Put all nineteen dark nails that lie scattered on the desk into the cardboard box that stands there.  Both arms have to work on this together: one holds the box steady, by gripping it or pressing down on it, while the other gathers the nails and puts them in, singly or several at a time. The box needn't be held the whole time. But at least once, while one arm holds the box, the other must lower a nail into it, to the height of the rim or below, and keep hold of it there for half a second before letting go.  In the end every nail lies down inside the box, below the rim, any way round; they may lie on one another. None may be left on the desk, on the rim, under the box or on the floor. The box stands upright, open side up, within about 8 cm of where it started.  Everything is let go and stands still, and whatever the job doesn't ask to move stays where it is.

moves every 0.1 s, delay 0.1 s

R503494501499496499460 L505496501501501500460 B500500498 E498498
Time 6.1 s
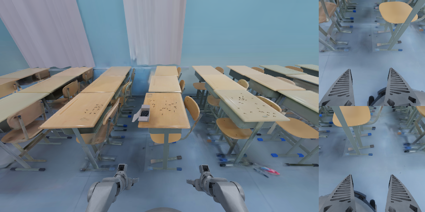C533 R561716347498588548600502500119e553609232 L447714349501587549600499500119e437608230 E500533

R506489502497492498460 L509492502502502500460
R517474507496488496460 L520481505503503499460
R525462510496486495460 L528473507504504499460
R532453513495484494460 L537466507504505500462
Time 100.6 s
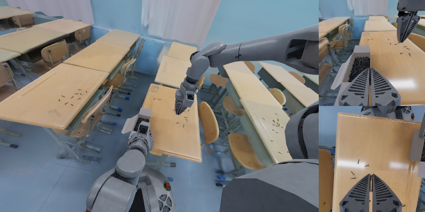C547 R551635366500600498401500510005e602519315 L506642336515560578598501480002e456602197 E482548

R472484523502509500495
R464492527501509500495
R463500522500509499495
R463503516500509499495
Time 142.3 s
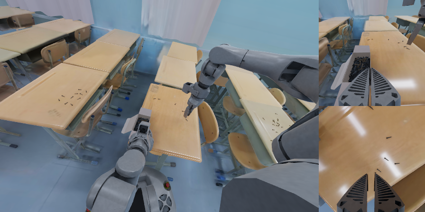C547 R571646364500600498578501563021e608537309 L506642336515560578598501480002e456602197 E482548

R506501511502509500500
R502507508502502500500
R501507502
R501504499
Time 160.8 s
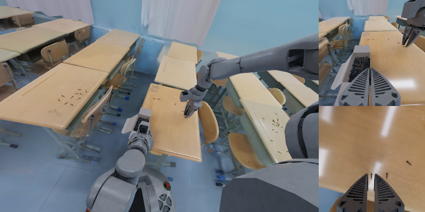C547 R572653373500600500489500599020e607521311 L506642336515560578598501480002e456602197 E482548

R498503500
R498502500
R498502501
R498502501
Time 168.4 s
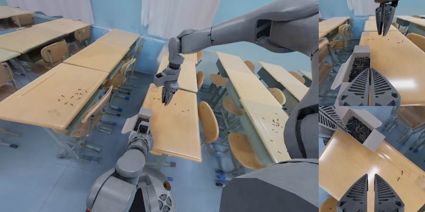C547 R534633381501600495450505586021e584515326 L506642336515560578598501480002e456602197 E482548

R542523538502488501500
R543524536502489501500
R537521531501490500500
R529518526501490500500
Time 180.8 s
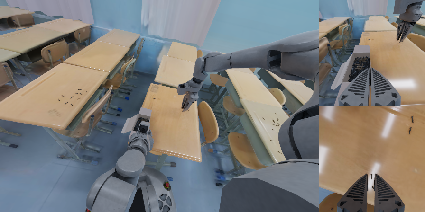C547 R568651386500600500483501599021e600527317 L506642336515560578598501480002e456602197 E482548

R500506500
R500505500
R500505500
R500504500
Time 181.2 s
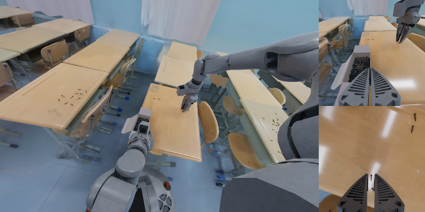C547 R569653386501600500483501598021e599528317 L506642336515560578598501480002e456602197 E482548

R500503500
R499502501
hold
R499501500
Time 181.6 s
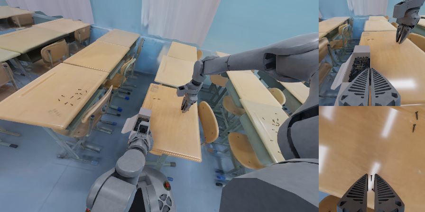C547 R569654386501600500483501598021e599529317 L506642336515560578598501480002e456602197 E482548

hold
R500501500500500501496
hold
hold
hold
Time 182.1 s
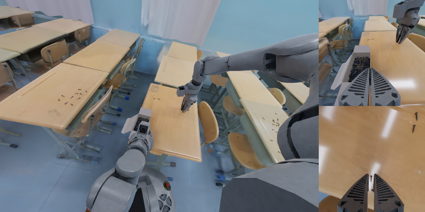C547 R568654386500600500482500598017e599529317 L506642336515560578598501480002e456602197 E482548

hold
hold
R500500500500500500483
R500500500500500500483
R500500500500500500495
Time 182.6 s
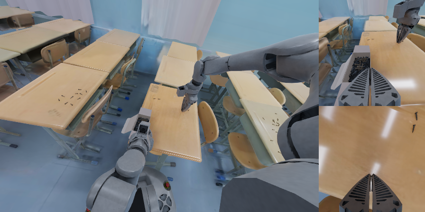C547 R568654386500600500483500598005e599529317 L506642336515560578598501480002e456602197 E482548

R500500500500500500495
R499500500500500500495
R499499500
R500497500
R500491500
R501487500
R502485501
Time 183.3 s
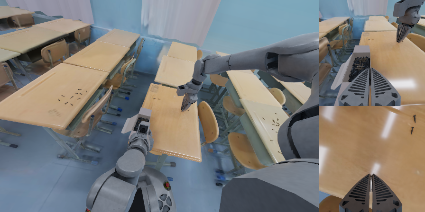C547 R567651386499600500483500598005e600527317 L506642336515560578598501480002e456602197 E482548

R503484501
R503489501
R502495501
R503499500
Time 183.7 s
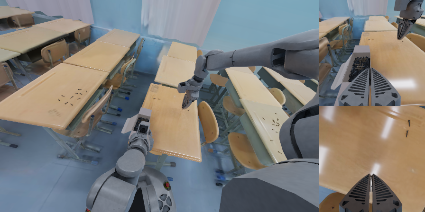C547 R567647386499600500483500598005e601525316 L506642336515560578598501480002e456602197 E482548

R503500500
R503500500
R503500500
R502500500
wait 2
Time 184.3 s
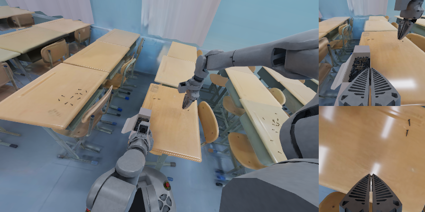C547 R568647386500600500483500598005e601525316 L506642336515560578598501480002e456602197 E482548

hold
R496499498
R492497496
R481492490498500500495
R472489486
R460483481498500501495
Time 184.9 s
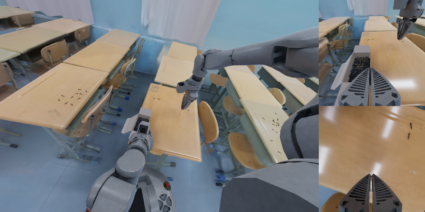C547 R563645382500600497483503599005e599523317 L506642336515560578598501480002e456602197 E482548

R453479477498500501495
R448478475498500501495
R447479474498500501495
R448484473497500501495e482499512
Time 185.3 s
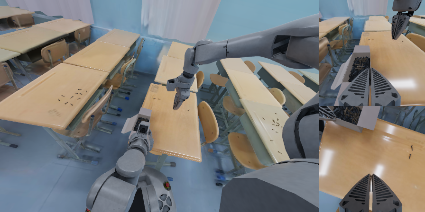C547 R543637371499600494484506599005e595519320 L506642336515560578598501480002e456602197 E482548

R448489472497500500495e478504513
R450500465496500500495
R448503465496500500495
R449503468496500500495
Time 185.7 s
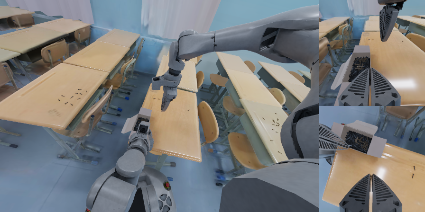C547 R522633361497599490485509598005e585520325 L506642336515560578598501480002e456602197 E482548

R450504469496499500495
R458507474497499500495
R465509477497500500495
R475516483e479520505
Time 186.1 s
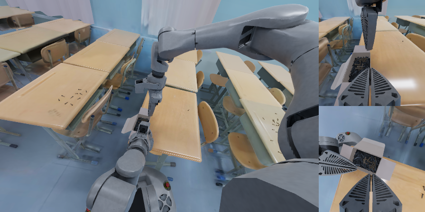C547 R504634351497599486484513598005e574523329 L506642336515560578598501480002e456602197 E482548

R482522488497500500495e483522503
R491523492497500500514
R494517496498500500509
R496509498499500501507
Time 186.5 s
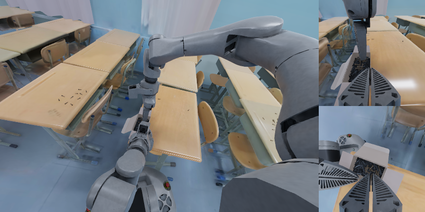C547 R500641348497599483485516598013e569528331 L506642336515560578598501480002e456602197 E482548

R497504499
R497501500
R497501499
R497501499
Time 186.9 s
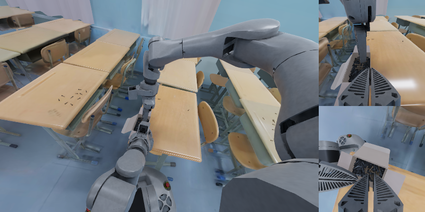C547 R500642348497599483485516598013e569529331 L506642336515560578598501480002e456602197 E482548

R498500499
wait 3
R500495500500498500500
R500490501501496500500
R506483505502494500500
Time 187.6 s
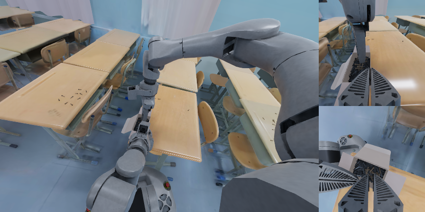C547 R499640347497599483482516597013e570528330 L506642336515560578598501480002e456602197 E482548

R512479507502492500500
R522482514502491500508
R529488518503491500508
R538493523503491501506
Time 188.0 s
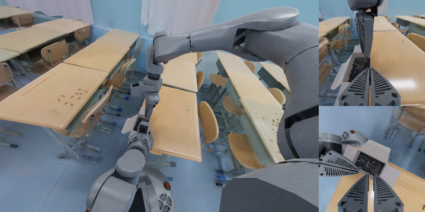C547 R507635351499599486470513595019e576522329 L506642336515560578598501480002e456602197 E482548

R545496526503490501500
R550497528503490501500
R551496528503489501500
R552497529503489501500
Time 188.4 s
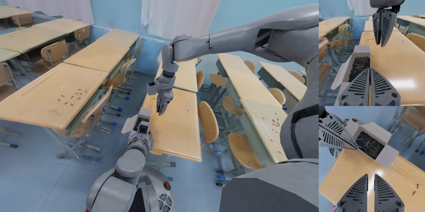C547 R527635361500599490455509589021e589519324 L506642336515560578598501480002e456602197 E482548

R553498531503489501500
R554502530503490501500
R554506529503490501500
R553511528502490501500
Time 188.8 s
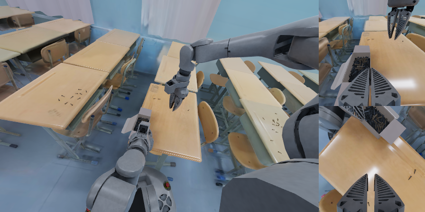C547 R548636373500600494441505581021e599521317 L506642336515560578598501480002e456602197 E482548

R554514527502490501500
R553517524502490500500
R552517523501491500500
R544515519501492500500
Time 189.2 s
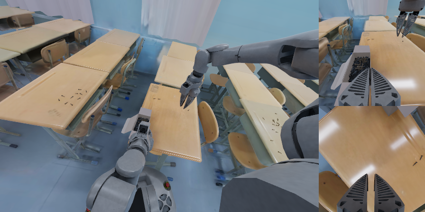C547 R569641384500600498430501572021e602525315 L506642336515560578598501480002e456602197 E482548

R536513516501492500500
R523508510501494500500
R516506506501495499500
R507508503501497499500
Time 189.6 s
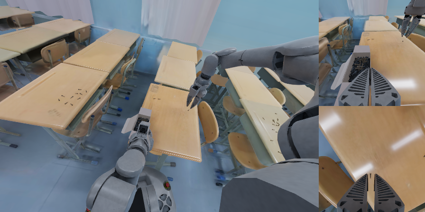C547 R579644389500600500424500565021e602529315 L506642336515560578598501480002e456602197 E482548

R503511501
R501508500
R502504500
hold
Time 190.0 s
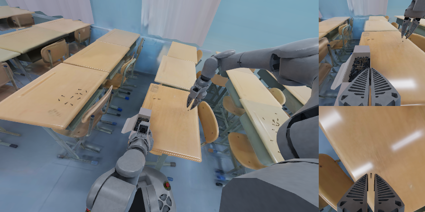C547 R579647389500600500423500564021e601530316 L506642336515560578598501480002e456602197 E482548

R502500501
R502500501
R502500501
hold
R501506501
R502511502
R501511500
R500509499
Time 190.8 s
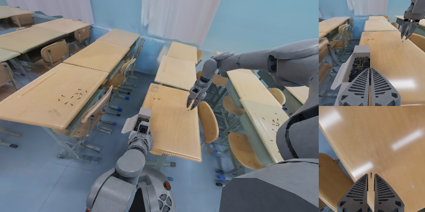C547 R580650389501600500424500565021e600532316 L506642336515560578598501480002e456602197 E482548

R499509500
R499507500
R499505499
R499505499
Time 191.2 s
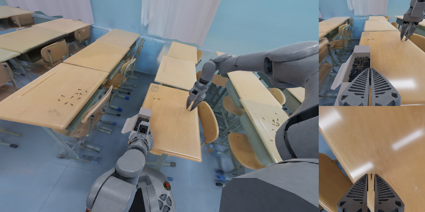C547 R580652390501600500424500565021e600533317 L506642336515560578598501480002e456602197 E482548

R499504499
R498503499
R498502500
R499502500
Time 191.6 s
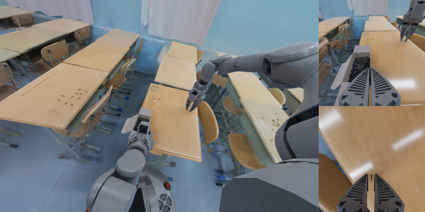C547 R580653389501600500424500565021e599534317 L506642336515560578598501480002e456602197 E482548

R499502500
R498502500
R498501500500499501496
hold
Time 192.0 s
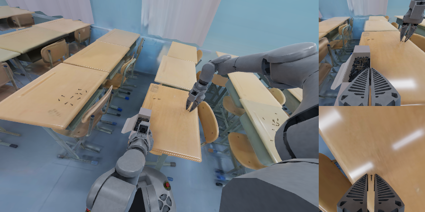C547 R580654390500600500423500564020e599534317 L506642336515560578598501480002e456602197 E482548

hold
hold
hold
hold
R500500499500500500483
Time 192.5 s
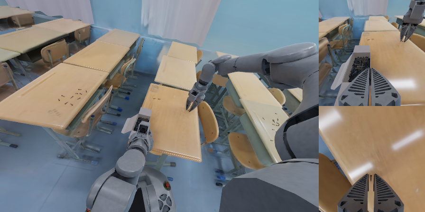C547 R580654389500600500423500564017e599534317 L506642336515560578598501480002e456602197 E482548

R500500500500500500483
R500500501500500500495
R500500501500501500495
R499500499500500500495
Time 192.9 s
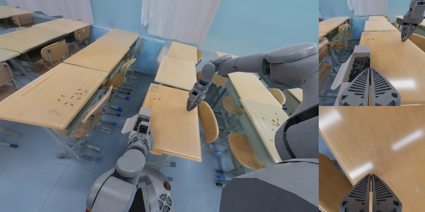C547 R580654390500600500423500564005e599534317 L506642336515560578598501480002e456602197 E482548

R499499499
R501497501
R502492501
R502487500
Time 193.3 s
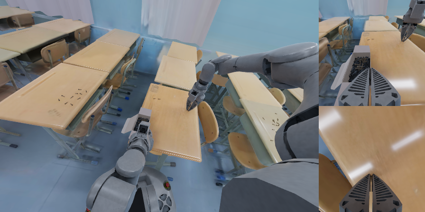C547 R580653389500600500423500564005e600533316 L506642336515560578598501480002e456602197 E482548

R502484501
R502484501
R501490500
R501496500
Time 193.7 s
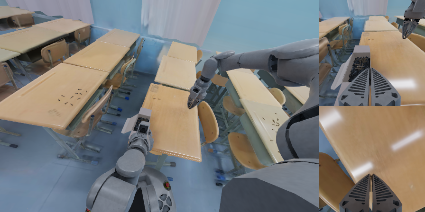C547 R580647390500600501423500564005e601531316 L506642336515560578598501480002e456602197 E482548

hold
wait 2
R497499497499503500495
R492497495498505500495
R480493490498506500495
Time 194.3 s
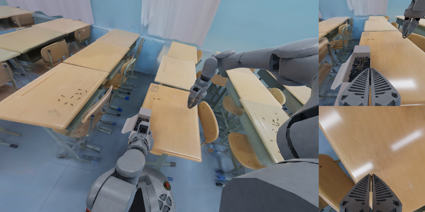C547 R578646388500600499425500567005e601529315 L506642336515560578598501480002e456602197 E482548

R471490486499507499495
R460485480499508499495
R452482476498509500495
R448480474498510500495
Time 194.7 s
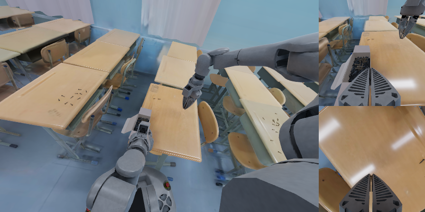C547 R563642380500600496434503575005e602525316 L506642336515560578598501480002e456602197 E482548

R447480474498510499495
R445482475498510499495
R445485474498510499495
R445491472498511499495
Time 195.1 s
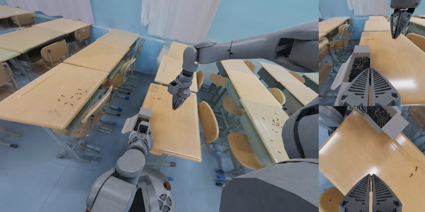C547 R541635369500600492446507584005e597520319 L506642336515560578598501480002e456602197 E482548

R444496472498511499495
R446501470497511499495
R447503469497510498495
R448504469497510498495
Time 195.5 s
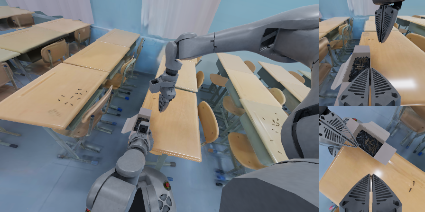C547 R518633358498599489461510592005e585519325 L506642336515560578598501480002e456602197 E482548

R448504469497510498495
R457507474497509498495
R464509478497509499495
R474517484498508499495
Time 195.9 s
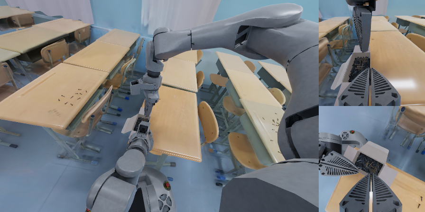C547 R499634349497599485475513596005e571523330 L506642336515560578598501480002e456602197 E482548

R482524488498507499495
R491522492498506499514
R497518495498506499509
R499510498499503500507
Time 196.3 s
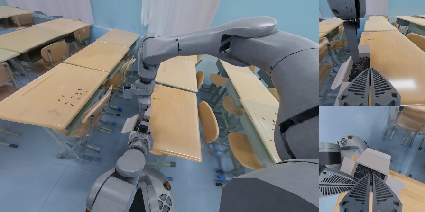C547 R495641346497599484484516597013e565529331 L506642336515560578598501480002e456602197 E482548

R500504498
R499501499
hold
hold
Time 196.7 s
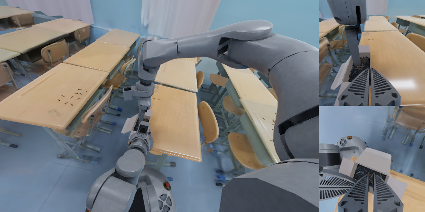C547 R495642345497599483484516597013e565530331 L506642336515560578598501480002e456602197 E482548

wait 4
R499495500 L500500500500500500523
R499490500 L500500500500500500523
R503479503501500499500 L500500500500500500517
R506472506502501499500
R513473513503501499500 L500496500
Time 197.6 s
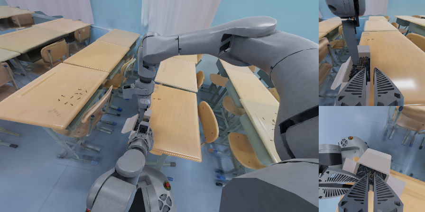C547 R495636346497599484484515598013e567527331 L506642336515560578598501480023e456602198 E482548

R519479518503501499500 L500492500
R530488526504500499500 L500481501
R536494531504500500500e526485494 L500472501
R543497537504500500500 L492470500
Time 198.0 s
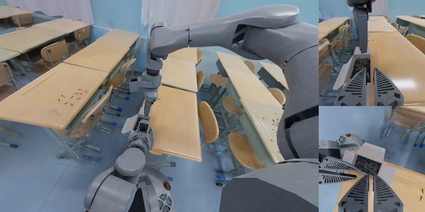C547 R506631353498599488485512598013e574522329 L506636336515560578598501480023e456602199 E482548

R546495542504500500500 L484473499
R548496543503501500500 L478479497
R549496543503501500500 L474485496
R550496543504501500500 L479491497e494500498
